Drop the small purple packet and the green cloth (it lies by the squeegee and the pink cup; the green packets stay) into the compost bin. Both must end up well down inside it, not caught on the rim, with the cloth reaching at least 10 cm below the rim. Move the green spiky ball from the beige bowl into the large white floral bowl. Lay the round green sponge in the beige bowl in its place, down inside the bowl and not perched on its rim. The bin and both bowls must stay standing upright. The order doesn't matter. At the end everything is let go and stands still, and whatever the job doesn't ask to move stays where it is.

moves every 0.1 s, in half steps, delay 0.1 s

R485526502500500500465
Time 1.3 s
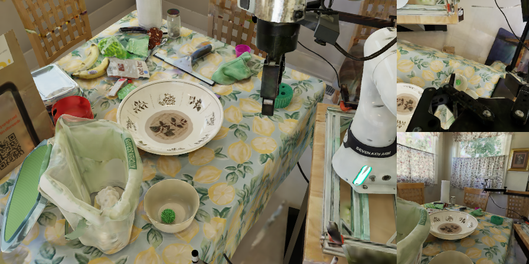C546 R537640401500596472473473407088e656575435

R470552503500502500465
R461568504501502502468
R454582503501502502477
R451586503501502502487
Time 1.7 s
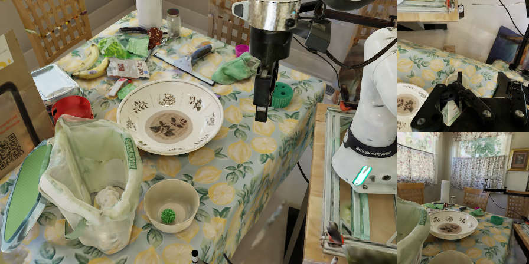C546 R534646402500596473472474408062e653574435

R448588502
R461564499
R459564500499502503500
R454566501
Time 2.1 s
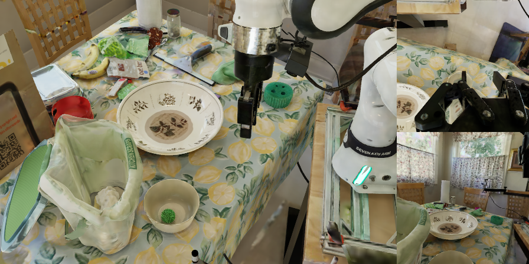C546 R528658402500596474471475408053e645570435

R451578503500502504500
R463562503
R459566505501502502500
R455568505499504503500
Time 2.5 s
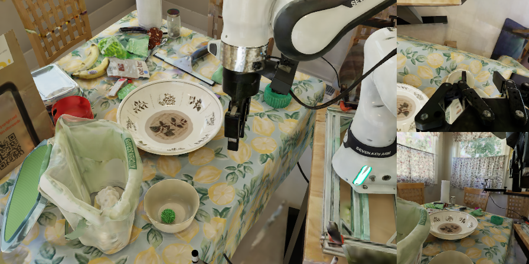C546 R522667402498597474470475408053e637567434

R448578506
R461562504
R459568505501502502500
R455570505502504503500
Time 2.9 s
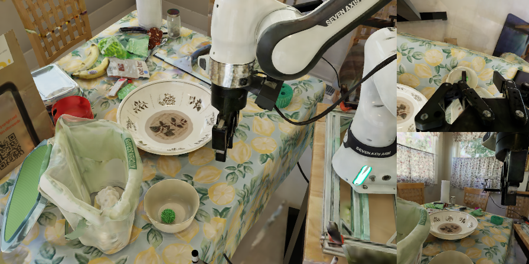C546 R517677403497597475468475409053e627565434

R447578505500504504500
R460560502
R458566503
R451568503499502503500
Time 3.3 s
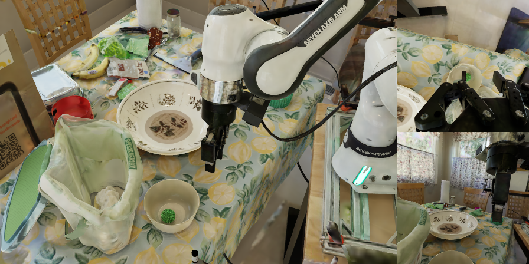C546 R511687404496597476466476409053e616564434

R441574501500504504500
R452558500
R449562499
R445566501499502503500
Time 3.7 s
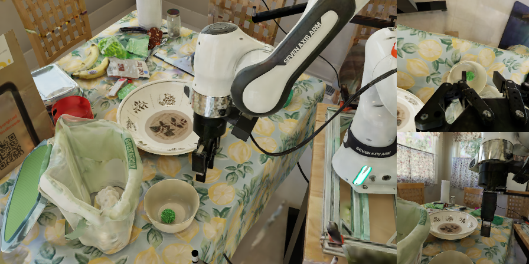C546 R506697405494597477465476410053e604565434

R437574503
R451560503
R446564503498500501500
R441566506499502503500
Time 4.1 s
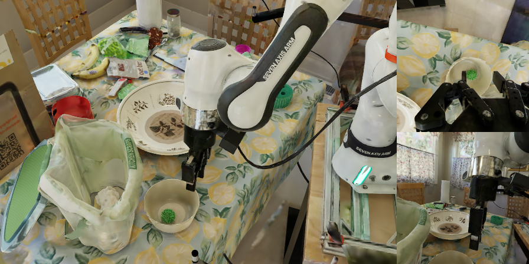C546 R501707405493597477463476410053e592567434

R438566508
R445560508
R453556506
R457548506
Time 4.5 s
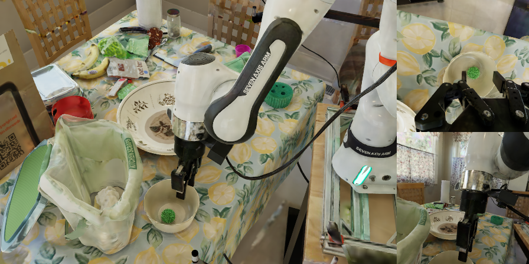C546 R495715406492597477462476411053e581571435

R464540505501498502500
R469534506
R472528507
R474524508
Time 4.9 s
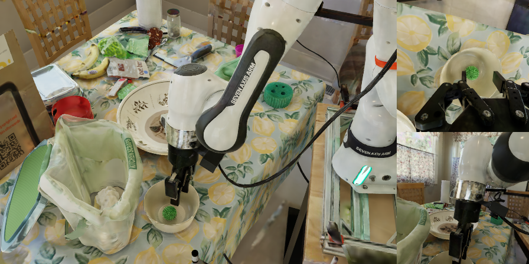C546 R491722405492597477461475411053e574575436

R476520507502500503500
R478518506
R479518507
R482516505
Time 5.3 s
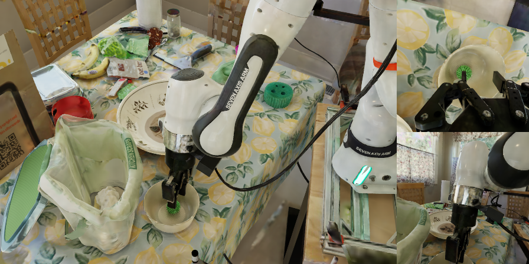C546 R489724405492597477461475411053e570577436

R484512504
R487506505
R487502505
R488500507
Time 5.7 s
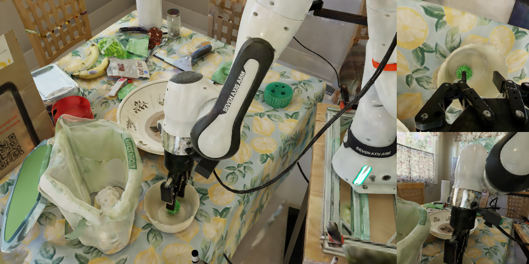C546 R489726405491597477461475411053e568578436

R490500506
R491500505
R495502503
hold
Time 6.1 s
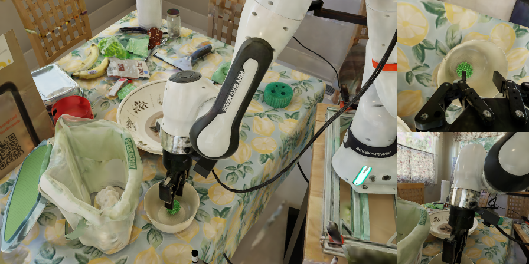C546 R487726406491597477461476411053e568578436

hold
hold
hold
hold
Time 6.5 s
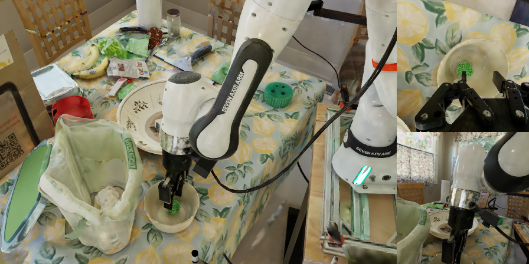C546 R487726406491597477462476411053e568578435

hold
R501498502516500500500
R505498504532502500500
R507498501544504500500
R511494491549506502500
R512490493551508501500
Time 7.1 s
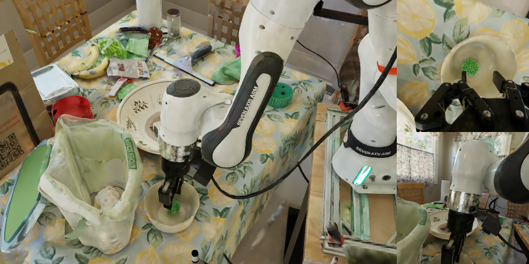C546 R487727408490599493464490407053e569579429

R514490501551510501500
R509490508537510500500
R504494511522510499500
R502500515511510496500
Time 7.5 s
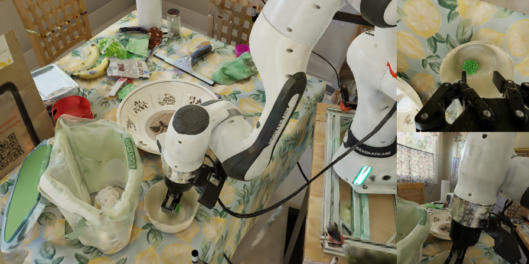C546 R488726405487598515463510408053e572579419

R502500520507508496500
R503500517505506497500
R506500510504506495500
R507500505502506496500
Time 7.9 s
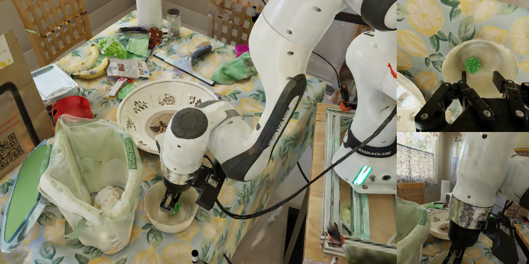C546 R488726407488598518461512409053e572579418

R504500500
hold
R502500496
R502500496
